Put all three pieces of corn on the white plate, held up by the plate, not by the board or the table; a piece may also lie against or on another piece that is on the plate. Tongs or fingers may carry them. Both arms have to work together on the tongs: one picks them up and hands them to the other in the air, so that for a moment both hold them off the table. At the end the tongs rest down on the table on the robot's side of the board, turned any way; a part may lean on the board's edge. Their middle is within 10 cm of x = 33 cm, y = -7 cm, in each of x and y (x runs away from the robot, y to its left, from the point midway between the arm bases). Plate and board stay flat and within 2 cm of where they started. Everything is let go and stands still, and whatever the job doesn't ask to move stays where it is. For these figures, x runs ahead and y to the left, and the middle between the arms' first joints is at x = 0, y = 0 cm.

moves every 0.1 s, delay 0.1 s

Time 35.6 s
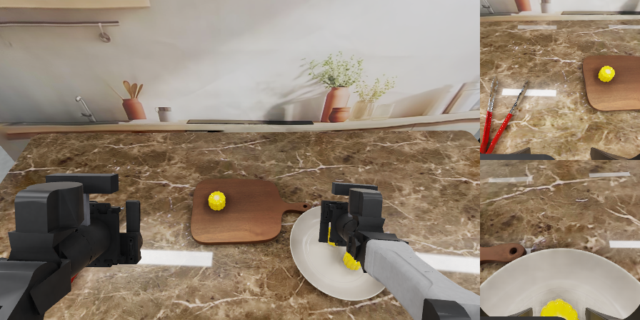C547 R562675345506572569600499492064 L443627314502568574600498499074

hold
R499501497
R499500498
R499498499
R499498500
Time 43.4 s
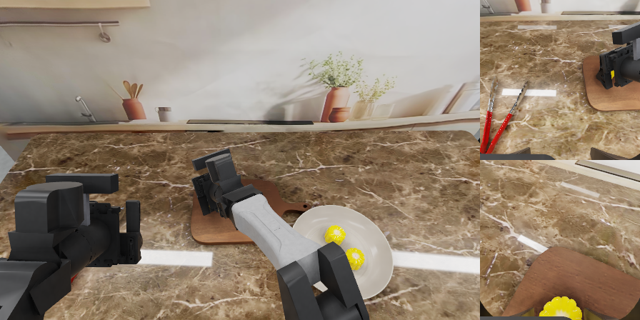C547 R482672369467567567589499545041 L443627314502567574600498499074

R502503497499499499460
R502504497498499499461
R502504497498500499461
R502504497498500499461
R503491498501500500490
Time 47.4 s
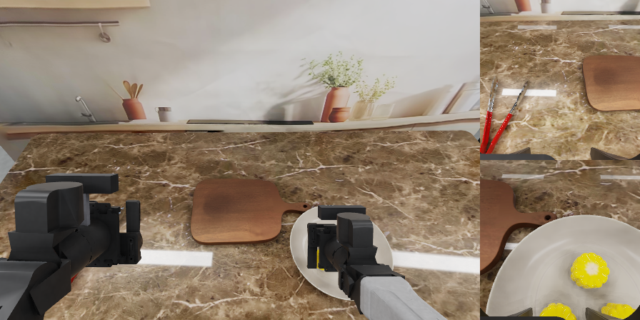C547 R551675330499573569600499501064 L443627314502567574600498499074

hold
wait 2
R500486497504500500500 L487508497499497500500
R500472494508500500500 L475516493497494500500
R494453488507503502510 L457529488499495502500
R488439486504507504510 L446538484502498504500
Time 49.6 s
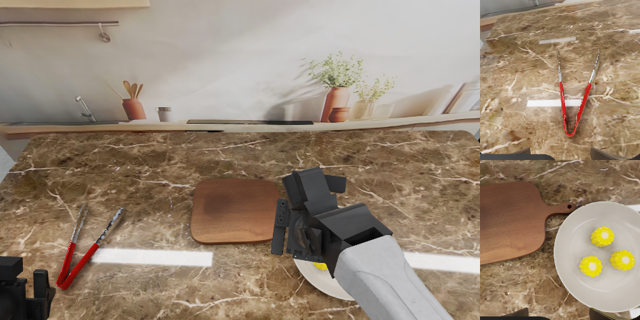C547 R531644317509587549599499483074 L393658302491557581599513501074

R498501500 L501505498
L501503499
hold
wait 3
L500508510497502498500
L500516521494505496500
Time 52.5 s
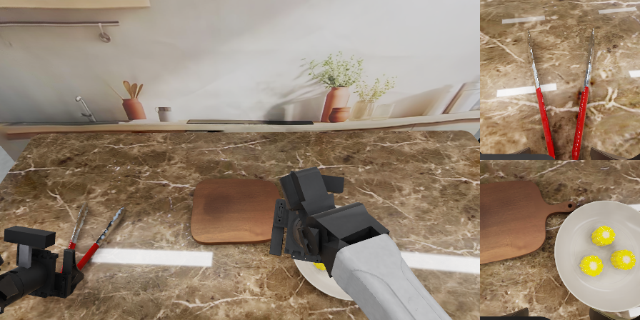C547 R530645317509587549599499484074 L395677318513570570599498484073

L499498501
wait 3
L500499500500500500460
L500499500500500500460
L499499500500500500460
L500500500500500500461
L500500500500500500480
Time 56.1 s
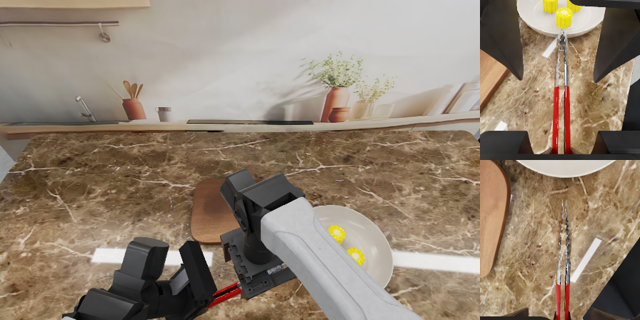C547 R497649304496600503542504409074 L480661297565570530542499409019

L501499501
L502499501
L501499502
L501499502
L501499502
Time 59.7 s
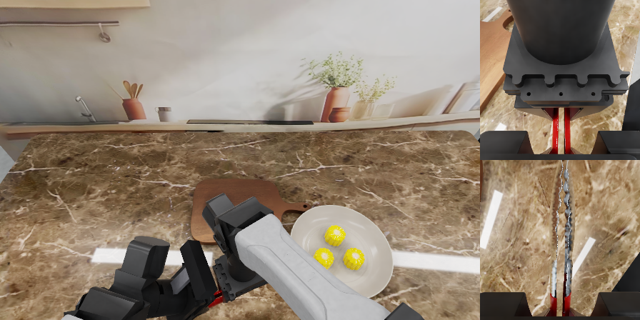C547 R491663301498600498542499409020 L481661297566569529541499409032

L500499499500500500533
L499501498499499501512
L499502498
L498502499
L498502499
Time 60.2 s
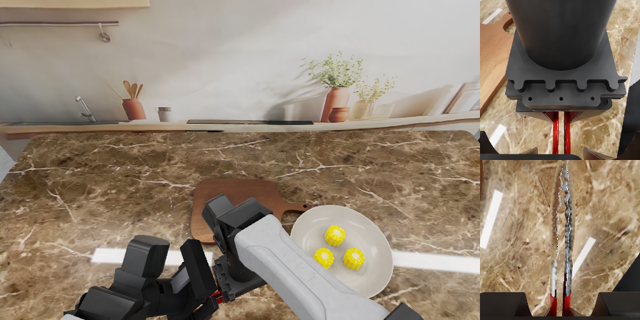C547 R490663301498600498542499409020 L481661297567569529541498409056

L498502499
L491495496
L484489493
R501509500 L472478488
R501518500 L463470486
R501528500 L457468483
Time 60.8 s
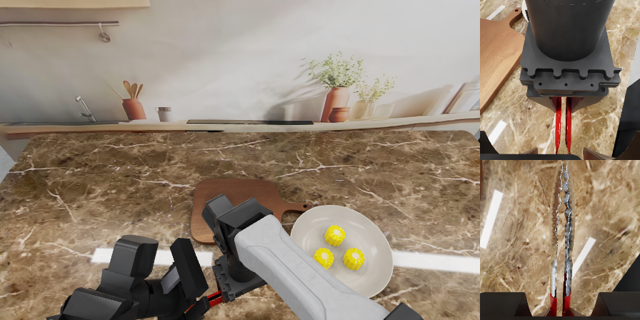C547 R491664300499600498542499409020 L474655297564569533546499411056

R500533502 L455471477498505500500
R498531504 L457478474496507500500
R497527506 L461482473496508499500
R496519507503500502490 L472487474496508499500
R496513507503500502490 L480491478496508498500
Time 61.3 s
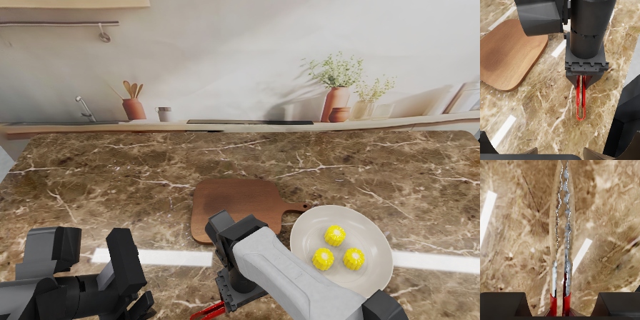C547 R491676299500600496542496409020 L454643293562569536548502412056

R497508506503500501540 L492498483496508497500
R498505504502500501540 L499501488497507497500
R499504502501500501540 L504502492498506497500
R499503501501500500530 L504501496499504498500
R500503500500500500510 L503501498499503498500
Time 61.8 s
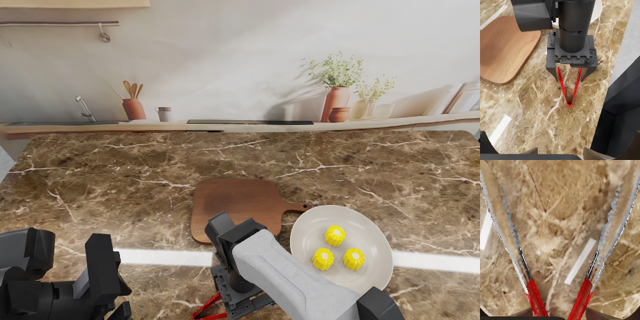C547 R490677301498600498542499409067 L451642289565570530543499410056

R500503500500500500507 L502501500
R500503500
R500502500
R500502500
hold
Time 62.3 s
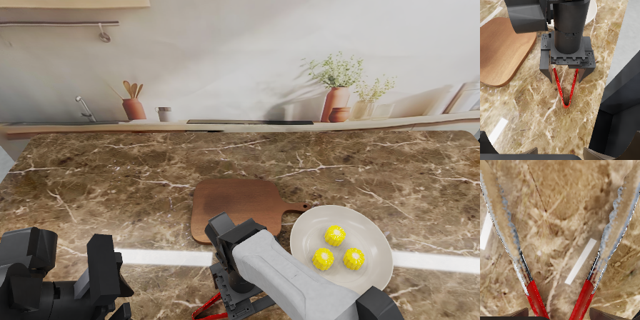C547 R490677301498600498542499409075 L452642289567569528541498409056

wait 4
R498490499
R496479499
R495461498
R493444499
R499437497
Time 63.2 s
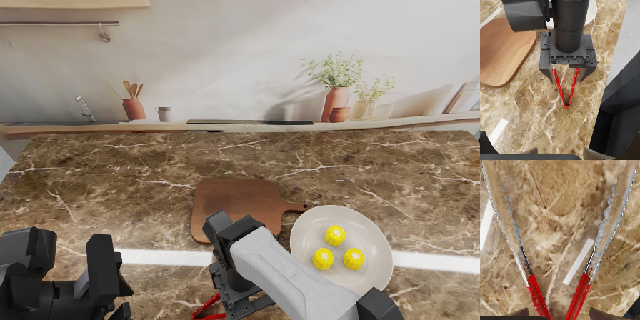C547 R489672301499600497542498409075 L452642289567569528541498409056

R506436493
R513444489
R516451489
R514465491
R510476494
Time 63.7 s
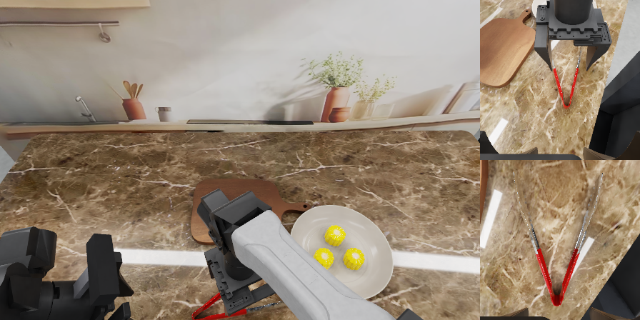C547 R490656299499600497542498410075 L452642289567569528541498409056

R507482498
R505483501
R504483502503500502500
R503483503504500502500
R502484503504500502500
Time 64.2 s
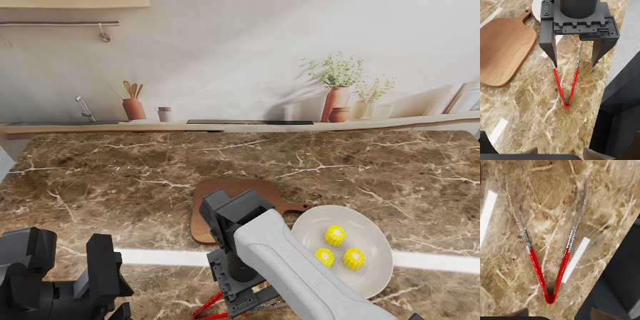C547 R492655298500600496542496409075 L452642289567569528541498409056

R501488502503499502500
R500495501
hold
R500503500
R500503500
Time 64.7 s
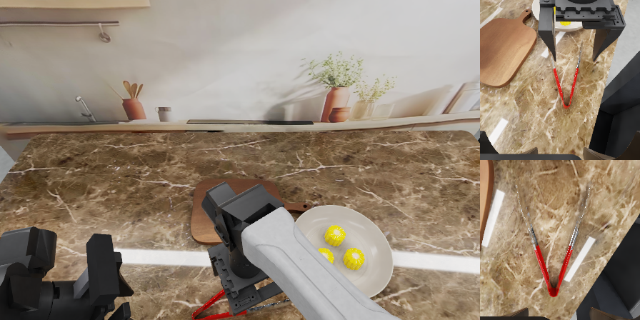C547 R492651298498600499543500410075 L452642289567569528541498409056

R500503500
R500503500
R500503500
R500503500
R500503500
R500503500
R500503500
R500503500
R500503500
R500503500
R500503500
R500502500
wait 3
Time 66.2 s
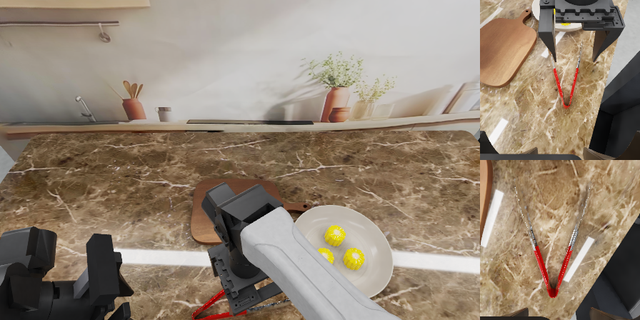C547 R492651298498600498543499410075 L452642289567569528541498409056

hold
hold
hold
hold
hold
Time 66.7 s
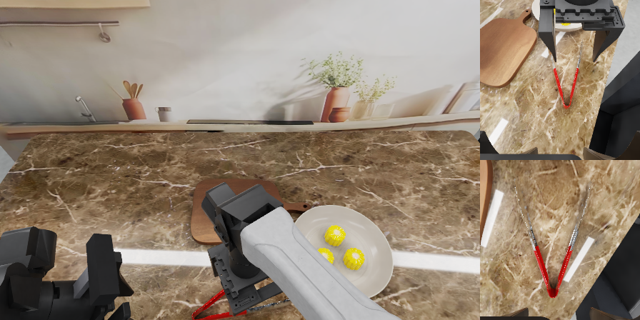C547 R492651298498600498543499410075 L452642289567569528541498409056

hold
hold
hold
hold
hold
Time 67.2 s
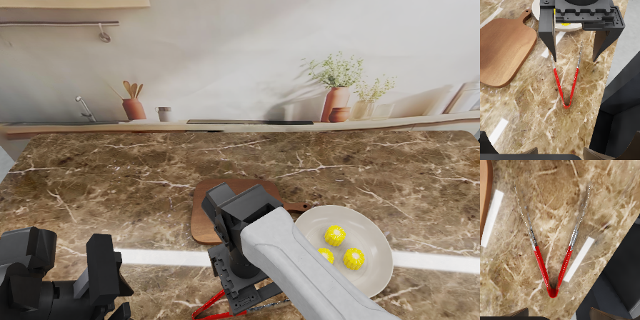C547 R492651298498600498543499410075 L452642289567569528541498409056

done
